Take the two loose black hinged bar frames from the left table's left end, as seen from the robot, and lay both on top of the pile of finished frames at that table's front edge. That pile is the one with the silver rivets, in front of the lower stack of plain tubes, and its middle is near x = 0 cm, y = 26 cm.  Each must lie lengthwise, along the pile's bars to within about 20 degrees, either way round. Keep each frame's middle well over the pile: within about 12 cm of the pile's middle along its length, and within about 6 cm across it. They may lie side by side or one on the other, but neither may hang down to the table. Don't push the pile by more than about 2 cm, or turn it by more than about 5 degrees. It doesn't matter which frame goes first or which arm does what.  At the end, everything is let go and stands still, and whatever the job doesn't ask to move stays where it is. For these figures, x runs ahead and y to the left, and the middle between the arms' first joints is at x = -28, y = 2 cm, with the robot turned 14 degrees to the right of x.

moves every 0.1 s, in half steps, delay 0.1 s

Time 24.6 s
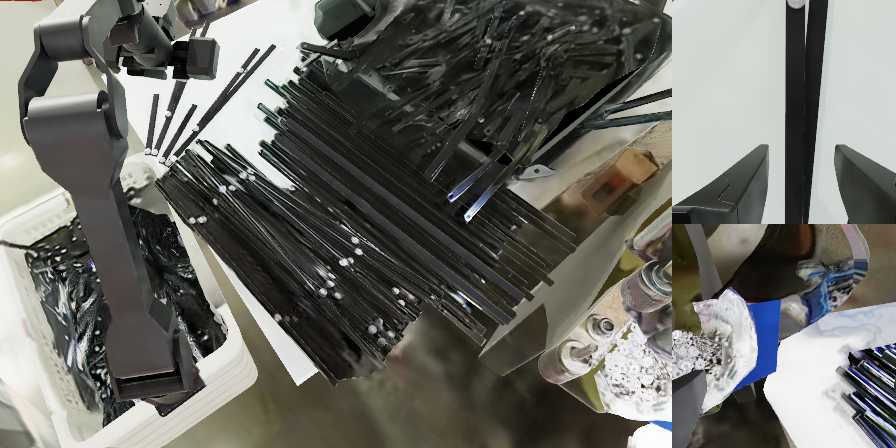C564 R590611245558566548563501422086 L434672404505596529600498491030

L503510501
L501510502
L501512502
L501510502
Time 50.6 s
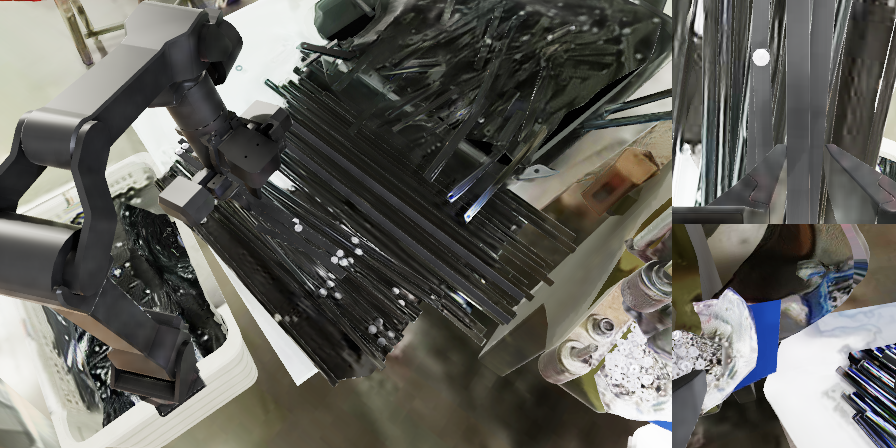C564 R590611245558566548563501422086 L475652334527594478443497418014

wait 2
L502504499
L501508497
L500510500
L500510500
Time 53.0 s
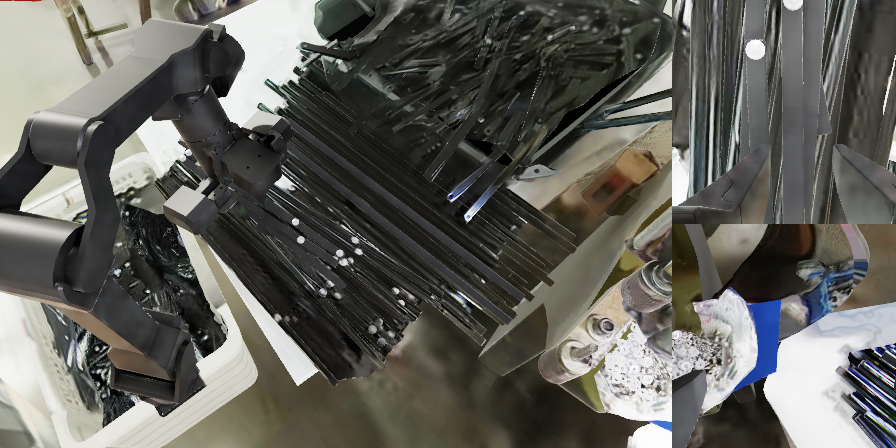C564 R590611245558566548563501422086 L475657333527594478443497418029

L501472502
L500472500
L500474500
L500472500
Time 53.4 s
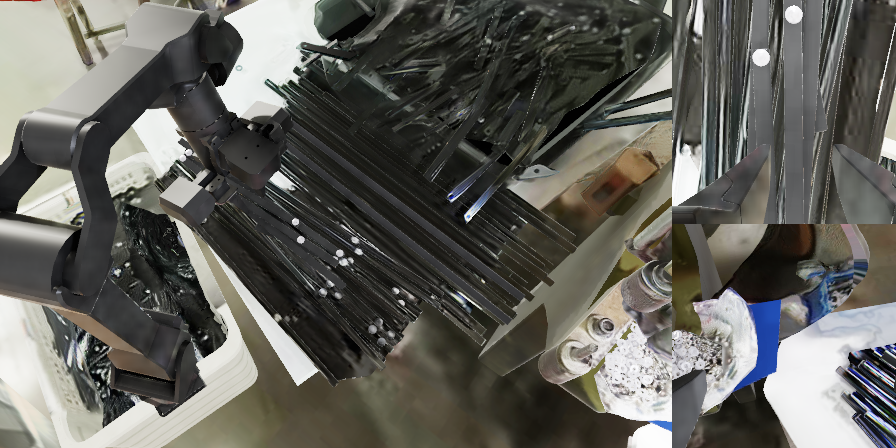C564 R590611245558566548563501422086 L475652333527594478443497418029

L501472502
L500472500
L500474500
L500472500
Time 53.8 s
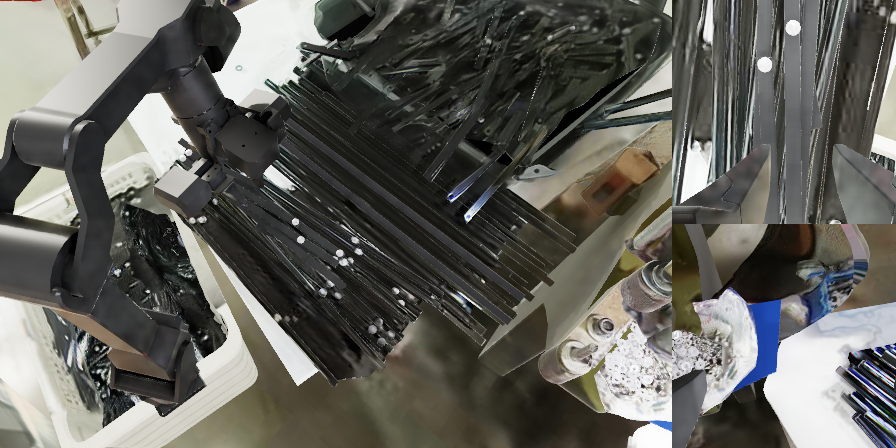C564 R590611245558566548563501422086 L475646334527594478443497418029

L500472500
L500472500504500499500
L499472503511500496500
L501472502515500494500
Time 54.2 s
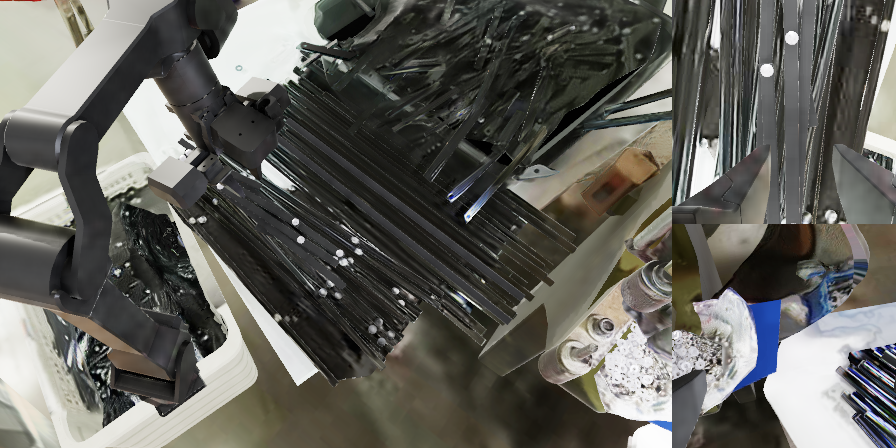C564 R590611245558566548563501422086 L475641334527594479443499418029

L500484500509500496500
L500494500
hold
hold
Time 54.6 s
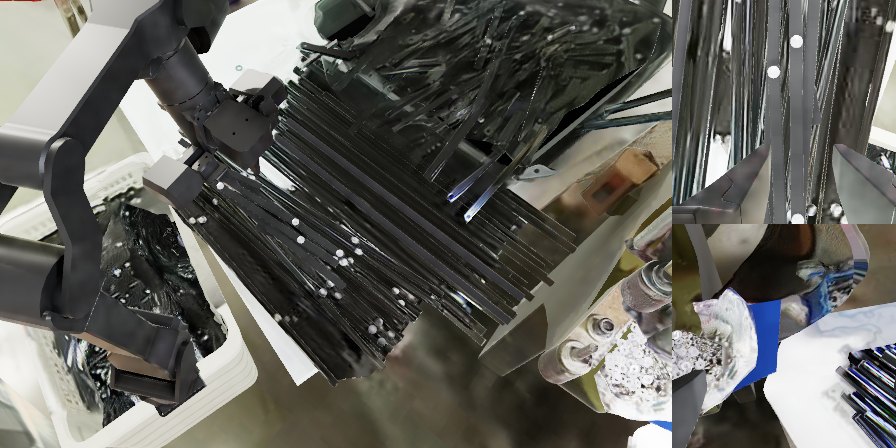C564 R590611245558566548563501422086 L475638334529594484442504418029

hold
hold
hold
hold
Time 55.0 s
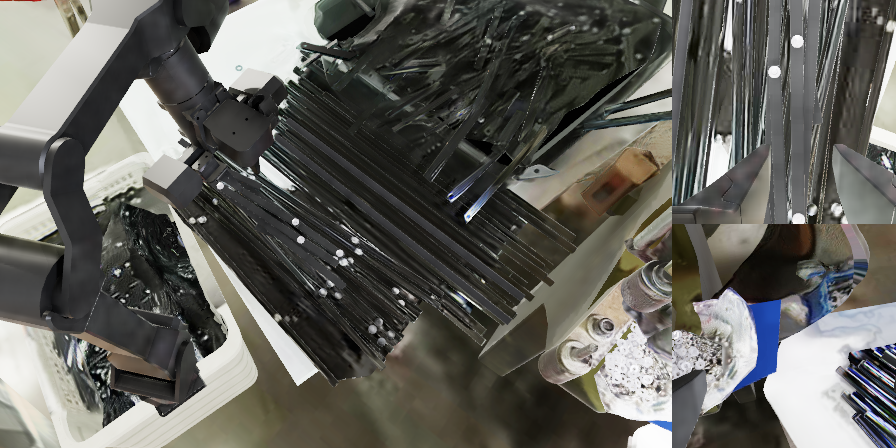C564 R590611245558566548563501422086 L475638334530594484442504418029

hold
hold
hold
hold
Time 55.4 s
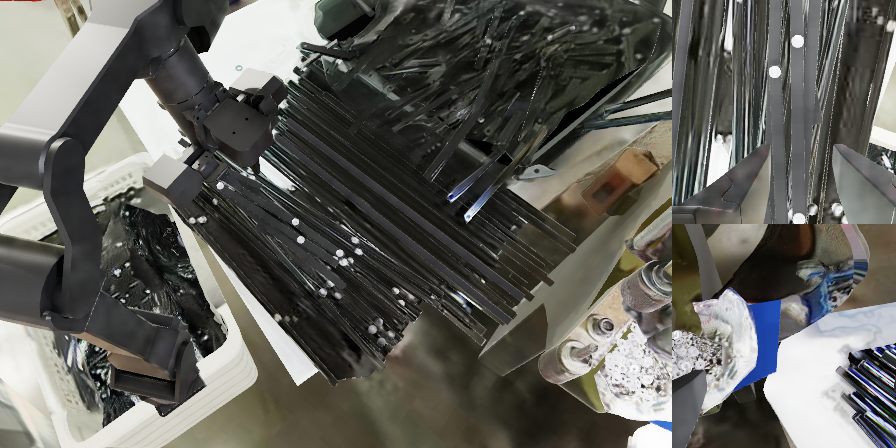C564 R590611245558566548563501422086 L475638334530594484442504418029

hold
hold
hold
hold
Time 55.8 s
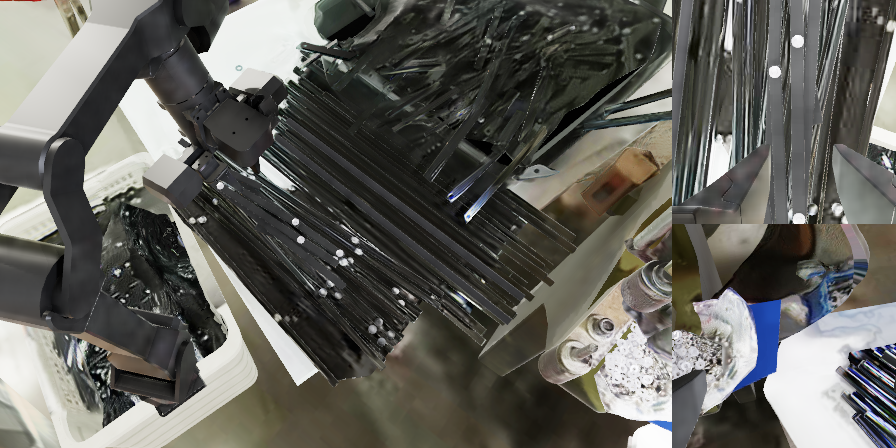C564 R590611245558566548563501422086 L475638334530594484442504418029

done
